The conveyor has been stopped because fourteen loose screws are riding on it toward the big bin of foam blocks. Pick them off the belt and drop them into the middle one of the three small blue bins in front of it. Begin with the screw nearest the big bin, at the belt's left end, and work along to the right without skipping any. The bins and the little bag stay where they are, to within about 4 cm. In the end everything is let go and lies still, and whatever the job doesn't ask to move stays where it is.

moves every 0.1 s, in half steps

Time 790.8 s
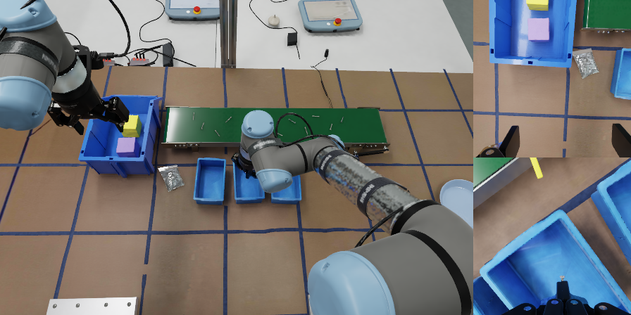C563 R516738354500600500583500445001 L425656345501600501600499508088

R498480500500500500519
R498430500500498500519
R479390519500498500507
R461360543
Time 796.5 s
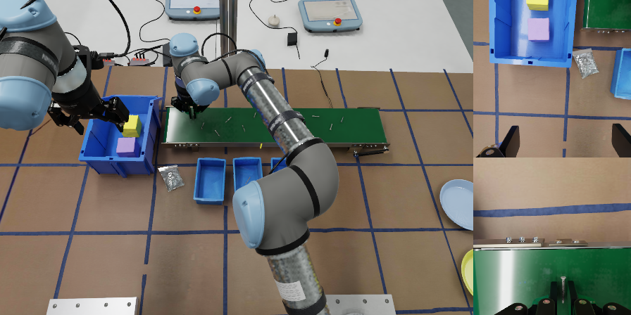C563 R467729409500600499600500500013 L425656345501600501600499508088

hold
hold
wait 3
R502500500500502500486
R502498500500500500486
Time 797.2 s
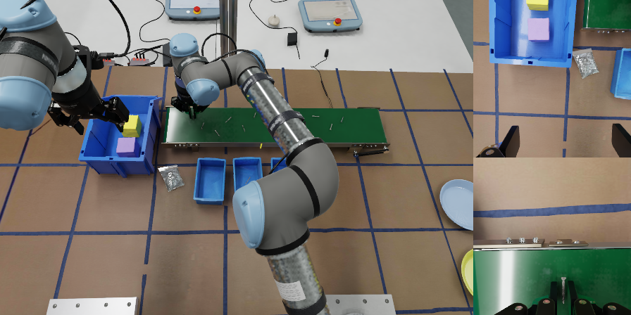C563 R467729409500600500600500499013 L425656345501600501600499508088

R502498500500500500486
hold
R510454492
R516410484
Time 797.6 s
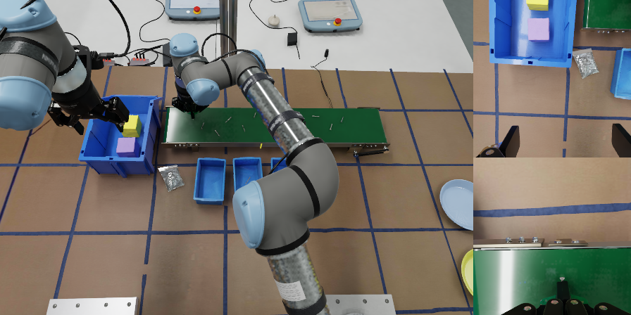C563 R467729409500600499600500499001 L425656345501600501600499508088

R516410486
R512424490
R508450494
R504472498
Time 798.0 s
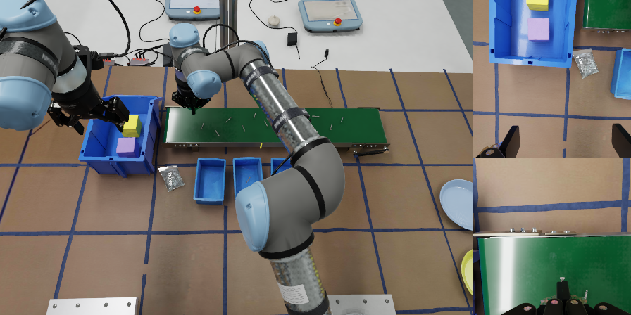C563 R468720407500600499600500500001 L425656345501600501600499508088

R502482500
R502488502
R502490502
R502492502
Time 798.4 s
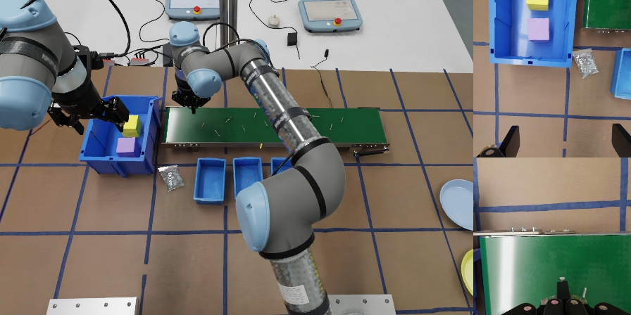C563 R469719407500600499600500500001 L425656345501600501600499508088

R502492502
R500494500
R500496500
hold
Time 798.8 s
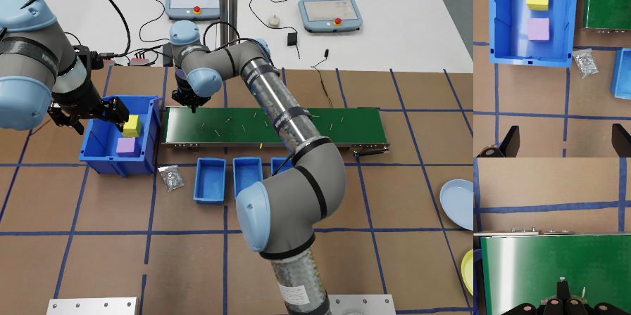C563 R469718408500600499600500499001 L425656345501600501600499508088

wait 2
R502502498
R510502494
R522502489
R539504479500502500499
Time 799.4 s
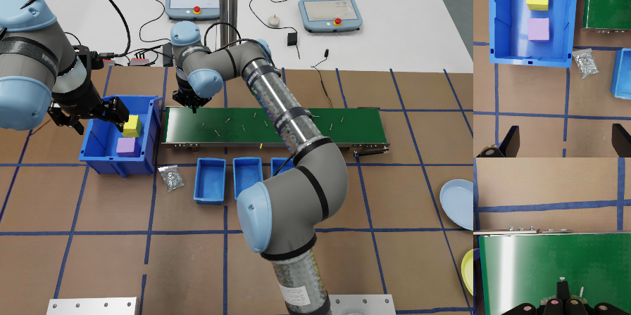C563 R470718407500600499600500499001 L425656345501600501600499508088

R555506467500504500499
R571510452
R586514436500506500499
R598518419500506500499
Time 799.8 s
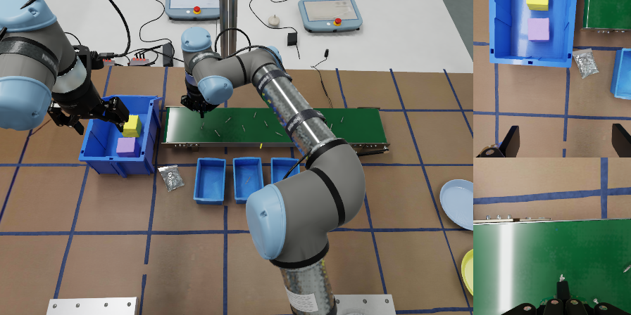C563 R478719402500600500600500498001 L425656345501600501600499508088

R609524403500508500499
R617528385500508500499
R622534369500508500499
R624538357500508500499
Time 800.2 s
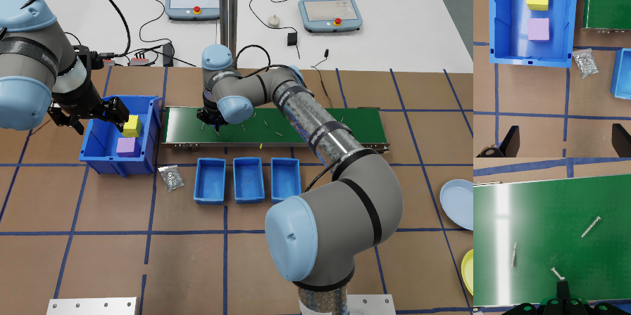C563 R489722391500600500600500495001 L425656345501600501600499508088

R622542347500508500499
R616544345500508500499
R608546345500506500499
R596544353500506500499
